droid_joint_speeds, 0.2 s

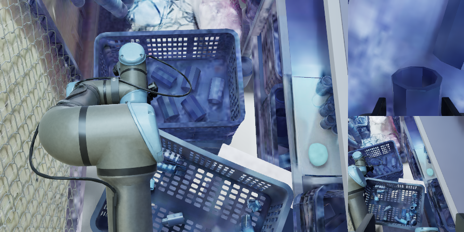R joints -4 -74 -33 -162 64 86, 262 -102 827, 46 -2 -89, -1 -100 2, 88. L joints -71 -165 -75 -44 91 -25, 654 267 -229, -19 -5 -98, 68 -73 -10, 66. Camera 278 42 1205, 25 7 -97, 26 -97 0

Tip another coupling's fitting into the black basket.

[0.00, 0.00, 0.00, 0.00, 0.00, 0.00, 0.00, -0.07, 0.27, -0.15, -0.13, -0.02, -0.07, 0.26]
